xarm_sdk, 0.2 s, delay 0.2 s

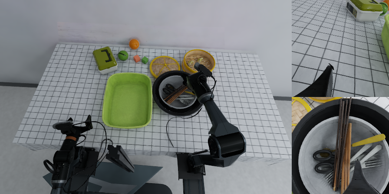R 349 -276 195, 39 -19 -90, -69 -71 -15, 39. L 172 308 117, 93 5 -37, 13 -97 19, 100. Camera -107 -42 908, 47 1 -88, 4 -100 1
right.set_servo_cartesian([349.3, -275.7, 194.6, -170.7, -23.9, -47.7])
right.set_gripper_position(335)
left.set_servo_cartesian([172.1, 308.3, 117.5, 153.2, -65.7, 32.0])
left.set_gripper_position(850)

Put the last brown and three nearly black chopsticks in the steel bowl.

right.set_servo_cartesian([301.1, -304.8, 225.3, -162.1, -16.2, -36.5])
right.set_gripper_position(385)
left.set_servo_cartesian([172.1, 308.3, 117.5, 153.1, -65.6, 32.1])
